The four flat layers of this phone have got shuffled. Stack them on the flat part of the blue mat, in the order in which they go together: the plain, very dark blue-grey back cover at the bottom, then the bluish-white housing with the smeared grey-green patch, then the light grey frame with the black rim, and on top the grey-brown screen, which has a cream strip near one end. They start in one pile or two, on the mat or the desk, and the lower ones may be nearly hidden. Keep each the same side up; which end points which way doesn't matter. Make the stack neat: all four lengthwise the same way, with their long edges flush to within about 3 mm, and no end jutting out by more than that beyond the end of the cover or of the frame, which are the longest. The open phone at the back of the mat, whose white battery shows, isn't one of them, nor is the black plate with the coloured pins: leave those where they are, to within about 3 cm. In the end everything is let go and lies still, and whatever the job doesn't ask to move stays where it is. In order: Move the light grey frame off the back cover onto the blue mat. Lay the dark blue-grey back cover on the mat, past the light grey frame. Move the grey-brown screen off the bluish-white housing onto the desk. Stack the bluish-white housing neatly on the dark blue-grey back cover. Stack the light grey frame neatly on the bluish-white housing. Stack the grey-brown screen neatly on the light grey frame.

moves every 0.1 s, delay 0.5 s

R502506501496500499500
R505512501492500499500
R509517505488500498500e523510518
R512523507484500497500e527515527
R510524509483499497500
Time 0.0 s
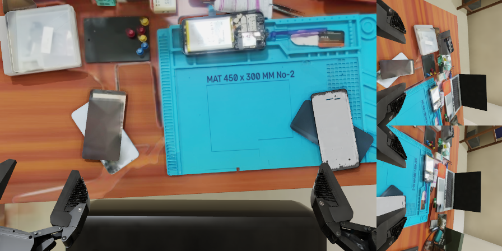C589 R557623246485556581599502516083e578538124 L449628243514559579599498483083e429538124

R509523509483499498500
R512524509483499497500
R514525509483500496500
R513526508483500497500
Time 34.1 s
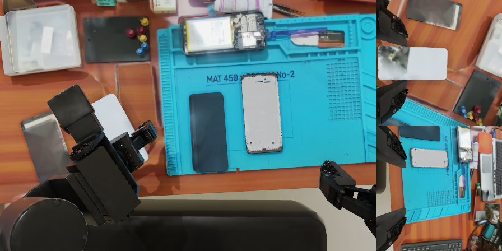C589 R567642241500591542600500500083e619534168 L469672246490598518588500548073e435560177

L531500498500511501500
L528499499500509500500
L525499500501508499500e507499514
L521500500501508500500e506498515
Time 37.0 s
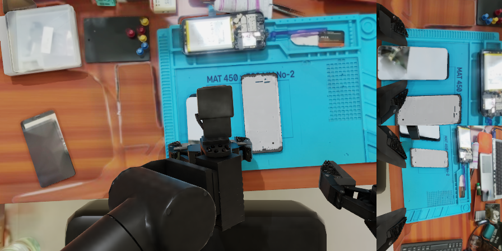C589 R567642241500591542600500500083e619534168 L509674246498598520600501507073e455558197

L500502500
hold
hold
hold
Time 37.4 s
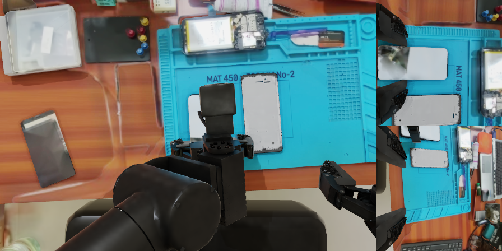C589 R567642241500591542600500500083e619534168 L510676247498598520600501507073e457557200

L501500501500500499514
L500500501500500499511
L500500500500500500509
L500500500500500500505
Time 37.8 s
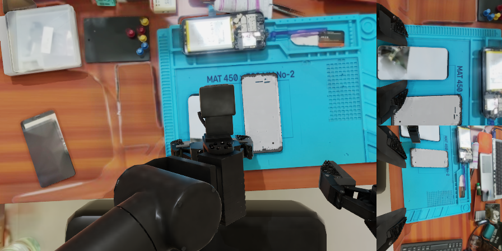C589 R567642241500591542600500500083e619534168 L510677247498598520600501507073e457557200

hold
hold
hold
hold
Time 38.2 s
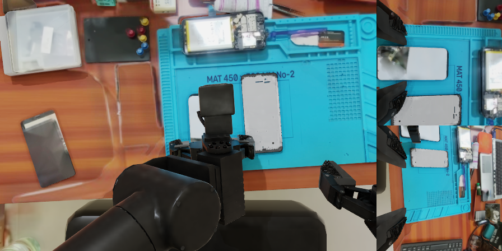C589 R567642241500591542600500500083e619534168 L510677247498598520600500507080e457557200

L500497500
L500494500
L491485498
L482476496501500500500
L485485497
R495504504499499500500 L484488495502501499500
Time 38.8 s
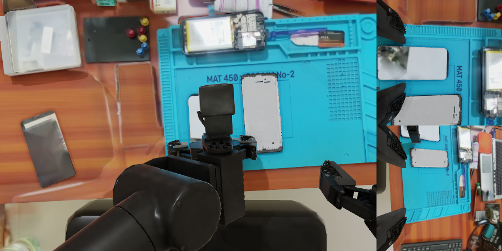C589 R567642241500591542600500500083e619534168 L511677247498598521600500507083e456557200

R490509508496499500500 L477483494502501500500
R487511510495500500500 L468483494502501501500
R484516514494499500500 L471483495503501500500e460494493
R479521516492498500500 L471482494
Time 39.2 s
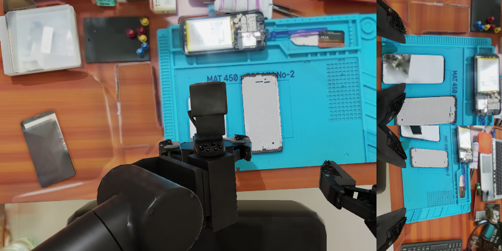C589 R567642241500591542600500500083e618535169 L506670247498598522600501507083e446558198

R477521519491499500500 L471482494502501500500
R487513514494500500500 L483489497
R487513514495499499500 L482490496502501500500
R483520514492499499500 L477484496503501500500
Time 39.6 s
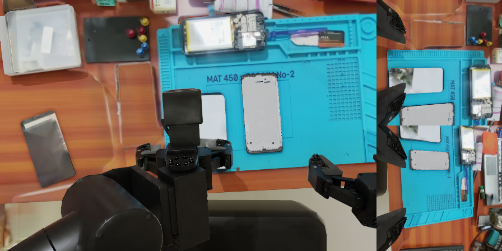C589 R563646243499593536600500501083e614539173 L497663246498597526600500506083e433558194

R474521518491499501500 L469482496503501501500
R487514513494499500500 L481489497
R488514512494499499500 L481489497502500500500
R482520513491499499500 L476484496
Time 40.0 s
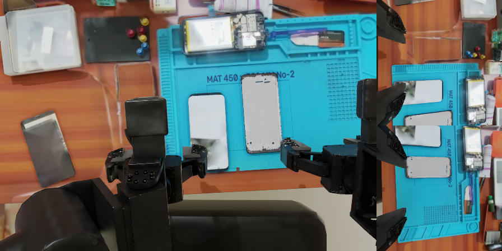C589 R555653249499597526600500503083e604547183 L487657244499596529600500504083e421554191

R475521519491499500500 L469482496502501500500
R489513514494499499500 L482488497e483490489
R495510509495499499500 L480492496502501500500e483489487
R492512508495499499500 L473490495503501499500
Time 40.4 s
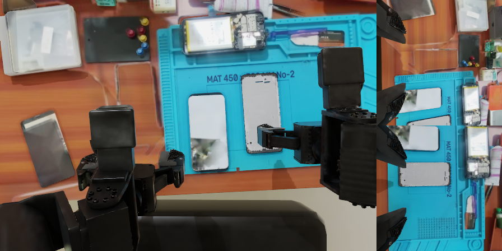C589 R547660253499599516600500505083e592552194 L478651243499595532600500503083e411550188

R488510509495500500500 L468491496503500501500
R496510505 L473496495502500501500
R504511501 L479499495502501500500
R503510499 L478500496
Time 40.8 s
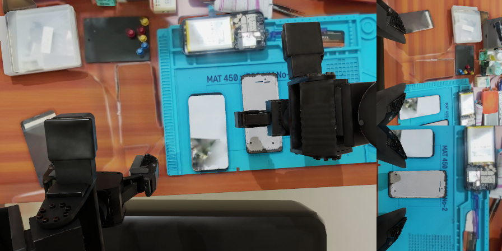C589 R539667259499600505600501506083e578552207 L469645242499594535600500502083e401545184

R500508500 L483500497502501500500
R501506501 L487500498
R501503500 L490501497
L492500498
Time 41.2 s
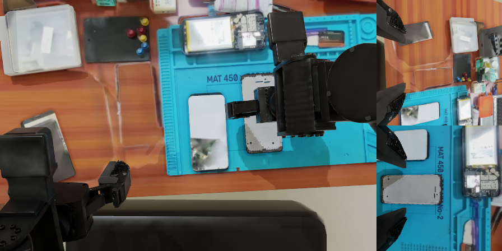C589 R536672261499600500600501506083e568549216 L458642240499592538600500502083e394538180

L492500498501500500500
L493500498
L494501497
L494500498501501500500
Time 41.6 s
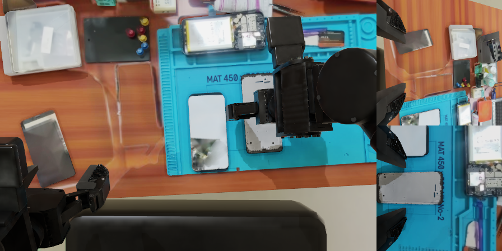C589 R536675261499600500600501506083e565549217 L451642239499591541600501501083e390534179

L495500499
L498500499
hold
hold
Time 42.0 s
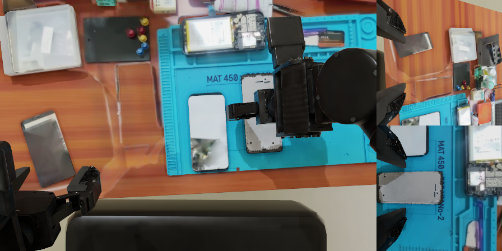C589 R536675261499600500600501506083e565549217 L448642239499591541600501501083e388532178

hold
R500503500
R501506500
R501506500
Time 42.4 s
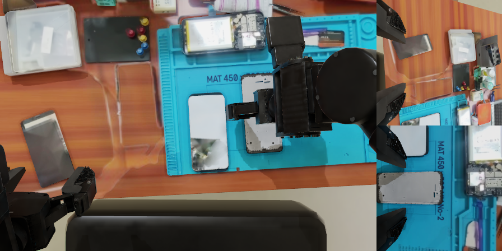C589 R536675261499600500600501506083e564548218 L447642239499591542600501500083e387531178

R502505500
R501505500
R501503499500500499495
R501501499500500499495
R500501499500500500495
R500501499500500500493
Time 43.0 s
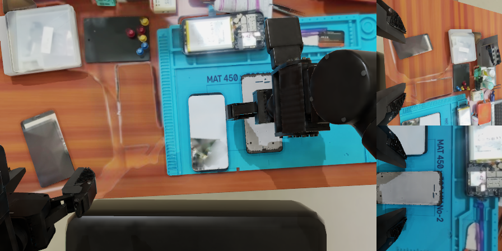C589 R536677261499600500600501507083e561548219 L447642238499591542600501500083e387531178

R500500499500500500493
R500500499500500500493
R500500499500500501493
R500500500500500500493
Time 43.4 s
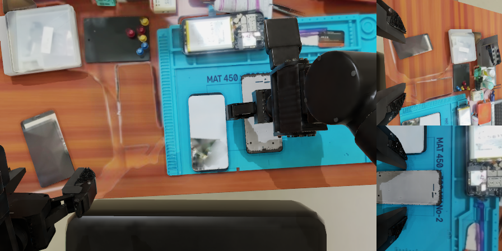C589 R536678261500600500600500507080e559547220 L447642238499591542600501500083e387531178

R500500500500500500495
R500500500500500500495
R500500500500500500506
hold
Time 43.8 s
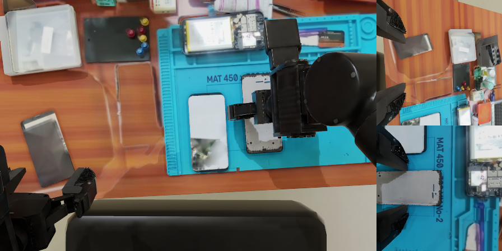C589 R536678261500600500600500507073e559547219 L447642238499591542600501500083e387531178

R500497500
R500493500
R490486497
R479480495
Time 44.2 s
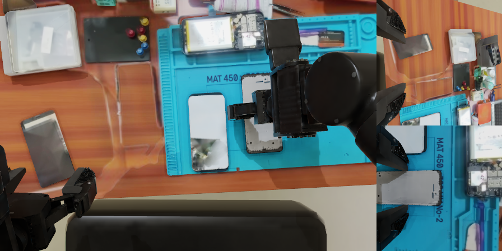C589 R536678261500600500600500507073e560547219 L447642238499591542600501500083e387531178

R467484493
R463489492
R468493491
R468497492
R470499493
